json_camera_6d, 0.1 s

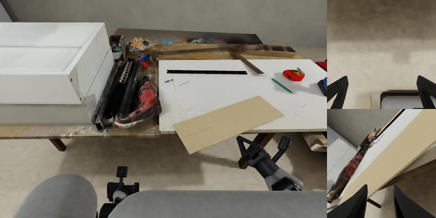R 280 112 582, -40 -65 65, 62 34 71, 33. L -174 358 758, -1 8 100, 100 1 0, 89. Base. Camera 506, 0 -70 -72
{"right": {"position": [0.280, 0.112, 0.582], "rotation": [0.679, -0.686, -0.264, 0.616, 0.335, 0.713], "gripper": 0.033}, "left": {"position": [-0.174, 0.358, 0.758], "rotation": [0.012, -0.996, 0.084, 1.000, 0.013, 0.004], "gripper": 0.089}, "base": [0.000, 0.000, 0.000]}

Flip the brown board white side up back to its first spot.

{"right": {"position": [0.277, 0.120, 0.583], "rotation": [0.752, -0.637, -0.170, 0.516, 0.409, 0.753], "gripper": 0.040}, "left": {"position": [-0.174, 0.358, 0.758], "rotation": [0.012, -0.996, 0.084, 1.000, 0.013, 0.005], "gripper": 0.089}, "base": [0.000, 0.000, 0.000]}
